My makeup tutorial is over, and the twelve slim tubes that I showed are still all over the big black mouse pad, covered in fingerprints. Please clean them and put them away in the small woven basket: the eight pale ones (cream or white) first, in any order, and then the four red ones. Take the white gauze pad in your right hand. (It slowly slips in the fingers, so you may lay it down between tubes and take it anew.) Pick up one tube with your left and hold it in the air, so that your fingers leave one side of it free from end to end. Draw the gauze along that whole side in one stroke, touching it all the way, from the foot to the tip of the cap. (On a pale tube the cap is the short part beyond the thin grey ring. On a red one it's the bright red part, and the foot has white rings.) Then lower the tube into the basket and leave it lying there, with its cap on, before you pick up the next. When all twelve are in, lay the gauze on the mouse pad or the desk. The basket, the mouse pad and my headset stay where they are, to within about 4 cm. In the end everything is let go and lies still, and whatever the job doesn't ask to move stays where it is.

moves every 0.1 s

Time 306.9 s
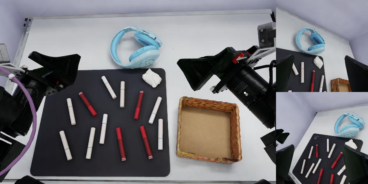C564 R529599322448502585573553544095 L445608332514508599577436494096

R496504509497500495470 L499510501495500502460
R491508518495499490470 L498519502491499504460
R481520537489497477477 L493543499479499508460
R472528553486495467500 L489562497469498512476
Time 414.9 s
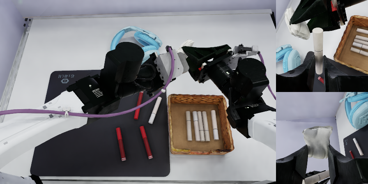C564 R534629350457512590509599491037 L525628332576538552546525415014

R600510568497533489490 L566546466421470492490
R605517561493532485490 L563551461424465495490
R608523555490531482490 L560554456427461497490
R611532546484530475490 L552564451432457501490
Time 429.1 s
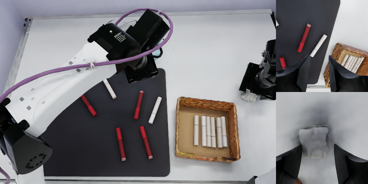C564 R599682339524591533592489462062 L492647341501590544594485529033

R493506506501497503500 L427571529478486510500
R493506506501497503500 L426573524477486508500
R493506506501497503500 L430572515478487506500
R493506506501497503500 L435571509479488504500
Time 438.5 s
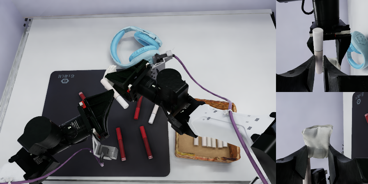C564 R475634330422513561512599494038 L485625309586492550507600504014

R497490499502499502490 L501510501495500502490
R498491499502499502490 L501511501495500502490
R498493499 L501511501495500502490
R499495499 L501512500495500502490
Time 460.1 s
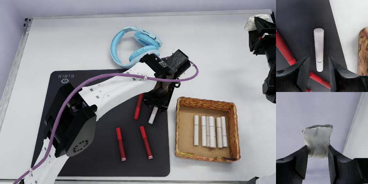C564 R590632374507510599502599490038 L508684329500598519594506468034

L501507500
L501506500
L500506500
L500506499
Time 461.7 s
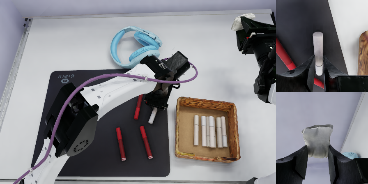C564 R576632375496510599503599490038 L508686329501598520595506468014

R408500493500479500490 L503477503504498495487
R410500487500480500490 L502452511511487481490
R411500482500480500490 L501427519517477467490
R412500477500480500490 L494407523521465452490
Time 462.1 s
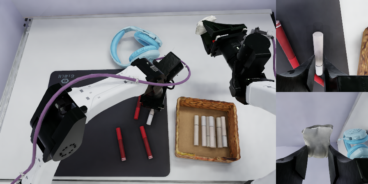C564 R546632373474510596505599491038 L504681328507597524598498478014

R414500472500480500490 L496391532526459440490
R418500468500480500490 L492391530527457431490
R421500464500481500490 L488397523525459428490
R428500462500482500490 L479405508523465425490
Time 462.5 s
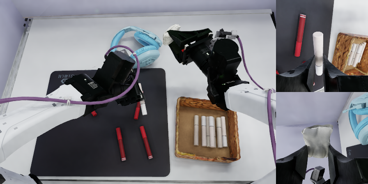C564 R519632364453510588507599492037 L493661330538577551585449514014

R432500461500483500490 L472405498523470424490
R440499460500484500490 L467409486523477426490
R445499460500485500490 L465409479524482429490
R451499461500486500490 L474418480523489441490
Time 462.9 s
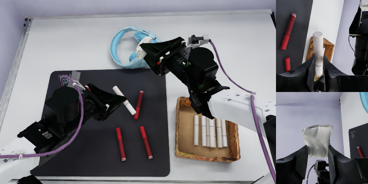C564 R499632352438510578508599493037 L479650323555541573537410523014

R455499462500487500490 L480428482521494453490
R461499464500488500490 L491438491517498468490
R465499466500489500490 L497450497514500478490
R470499469500491500490 L500458500511501486490
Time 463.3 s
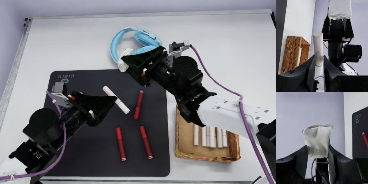C564 R486632342428510569509599495037 L476641320559518578510402515014

R473499471500491500490 L500467500509501490490
R477499474500493500490 L500474500507501493490
R481499477500493500490 L500476500507501494490
R486499482500495500490 L500479500507501495490
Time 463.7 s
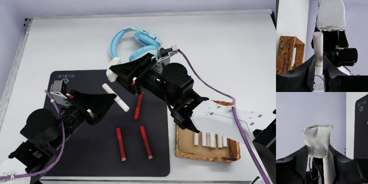C564 R478632334423510563509599495037 L476637320561513578505401512014

R490499486500496500490 L500482499506500496490
R492499488 L500487499504500498490
R492499489500497500490 L500493500
R494499491
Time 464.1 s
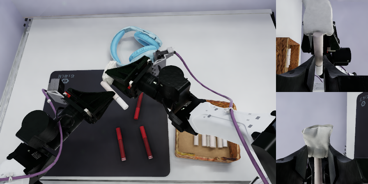C564 R476632332421510561509599496037 L476633320561507579502400508014

R496499493
R498499495
R498499495
R498499496
R498499496
R499500497
R499499497
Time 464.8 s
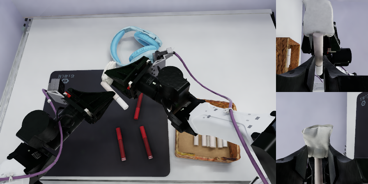C564 R476632331421510561509599495037 L476633320561508579502400508014

R499499496
R499499496
R499499496
R499499496
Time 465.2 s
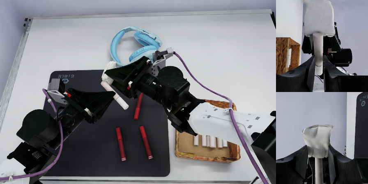C564 R476632332422510561509599495037 L476634320561508579503400509014

R499499496
R498500496
R498500496
R498501497
R498501497
R498501497
R499500497
R499500497
R499500497
R499500497
R499500497
R499500497
R505501491
R511501485
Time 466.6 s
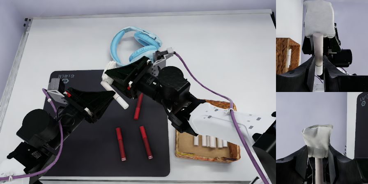C564 R476632331422510561509599495037 L476633320561508579503400509014

R518501477
R522501472
R524501471
R524503471 L498500501
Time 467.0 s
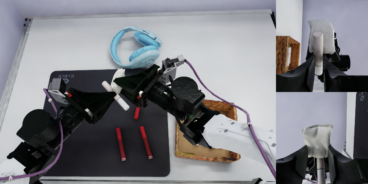C564 R483630323422509561509600496038 L477633319563508577503400509014

R524505472 L498500502
R524506472 L497500503
R524507472 L496500503
R525508473 L495500505500496500490
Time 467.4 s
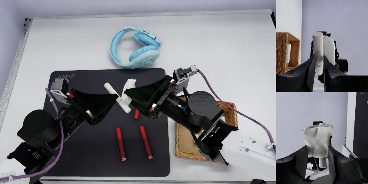C564 R491629314421507561507600498038 L479633318566508575503400509014

R524510474498499498490 L492500507500494500490
R523512476497499497490 L492500508500494500490
R524513494497503496490 L491500508500494500490
R526515512496508496490 L493500506500495500490
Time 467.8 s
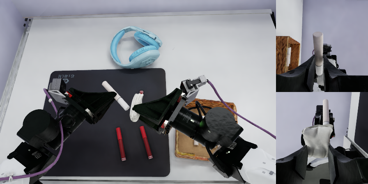C564 R495626302417504555505600501038 L476633320561508579503400509014

R538515553495521495490 L508497507499501503490
R549517580494530495490 L522494509497505506490
R560514597494535495490 L546491517493511514490
R563508602496536497490 L563494520489515520490
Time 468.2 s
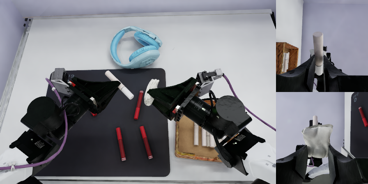C564 R507629318428508569508600496038 L482627326561512578507401509014

R568500600498535498490 L581505517486519527490
R574497596499534499490 L587518513484521531490
R581496590500534499490 L589536502483522536490
R586495586501534499490 L587546493483524539490
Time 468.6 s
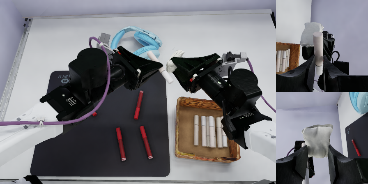C564 R525629341449511585507599491038 L511623335568533565533406513014

R591497580501533499490 L581557479484525540490
R596499576501533499490 L576564469484526541490
R603501569501532499490 L565575456484527542490
R607502563502532499490 L557582448485527542490
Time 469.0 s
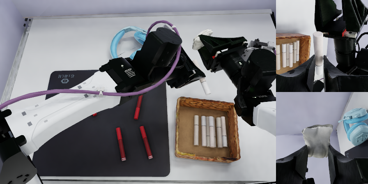C564 R548630359470512595505599489037 L540635331566560546564423509014

R608503555502531499490 L541591441485526541490
R608504548502530499490 L528595438485525541490
R596503538502527499490 L511594444485521537490
R585502530502524499490 L499589451486517533490
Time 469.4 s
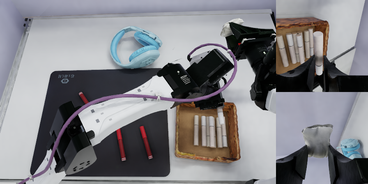C564 R569631369488512599503599488038 L555656319553580529584445499014

R573502522502521499490 L486577461487512527490
R567502519502519499490 L482562471489508521490
R557502515501517499490 L484542479491505514490
R547501511501515499490 L489528482493504510490
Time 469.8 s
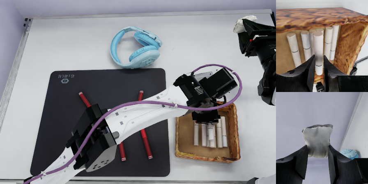C564 R581632373496511599502599489038 L552678312535592518593465496014

R538500509501513499490 L492516484494503506490
R535500508501512499490 L494511485495503505490
R535500508501512499490 L494509484495503505490
R536500508501512499490 L494509484495503505490
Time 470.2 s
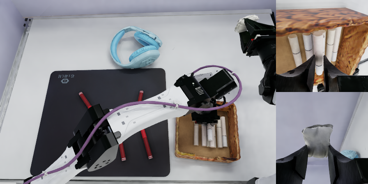C564 R583632374498511599502599489037 L552678313535592518594466495014

R532501507501511499490 L494509484495503504490
R524502505500509499490 L493510484494503504490
R513501503500506499490 L493511485494502504490
R505500501500503499490 L493510488495502504490
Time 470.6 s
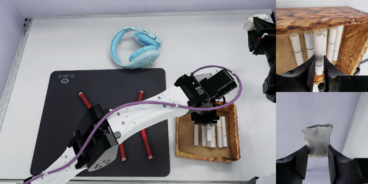C564 R589632375506510599502599489038 L551679312533593517594467495014

R502499501 L495509490496501503490
L497508492497501502490
L498507495
L499504498
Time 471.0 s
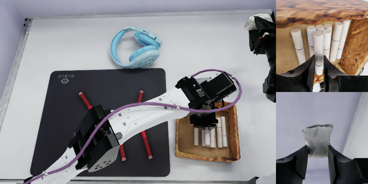C564 R590632375507510599503599490037 L550681309531594513595470495014

hold
L501499502
L501499502
L501499502
L501499501
hold
L501499501
L502498501
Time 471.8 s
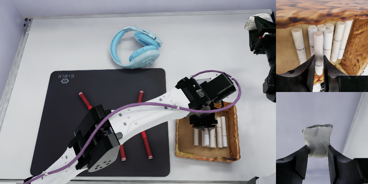C564 R590632375507510599503599490037 L550682309531594513595470495014

L502498502
L502498501
L502498502
L502498501
L501498501
L501498501
L501498501500500500521
L500498501500500500521
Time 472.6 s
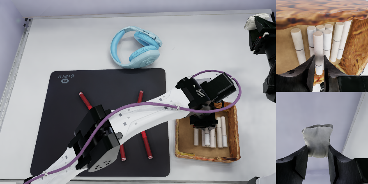C564 R590632375507510599503599490037 L550681309531594513595469495023

L501498501500500500519
L501498501
L501498500
hold
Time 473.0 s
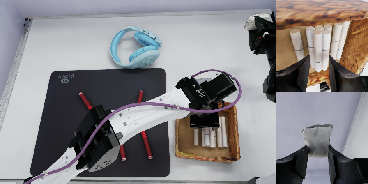C564 R590632375507510599503599490037 L550681309531594513595469495033

hold
L500490500501500499500
L500481501502500497500
L497457502504499494500
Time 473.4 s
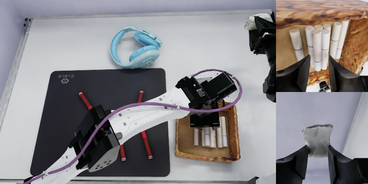C564 R590632375507510599503599490037 L550681309532594513595469495033

L494432503506498490500
L473420502507495492500
L452414501507492495500
L426435500504488503500
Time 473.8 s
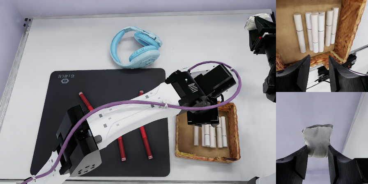C564 R590632375507510599503599490037 L544663307536592517593464495034

L411461502502485510500
L402492500499484517500
L399511494498484520500
L401519487497485521500
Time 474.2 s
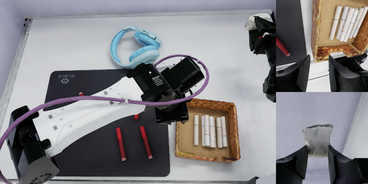C564 R590632375507510599503599490037 L517660306520596519597478508034

L403520484498486520500
L408522483499486518500
L410529482500487517500
L421539482500489515500
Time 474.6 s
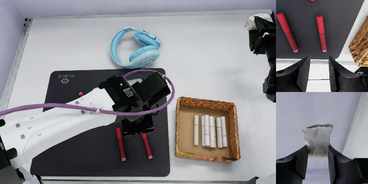C564 R590632375507510599503599490037 L489668299498599516598499519034

L434545484501490512500
L458539493503493507500
L476532500504495503500
L490516506506496499500
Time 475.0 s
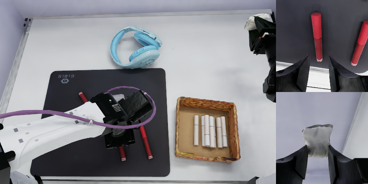C564 R590632375507510599503599489037 L476680294488598513597509523034

L494507508506497498500
L493502506504497499500
L492500504503497500500
L490500503503497501500
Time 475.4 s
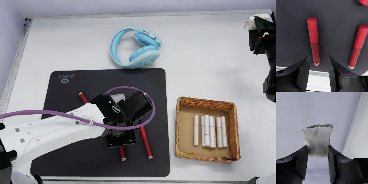C564 R590632375507510599503599489037 L476681295490598515597506524034

L490500502503497501500
L490500502502497501500
L494498501
L497499501
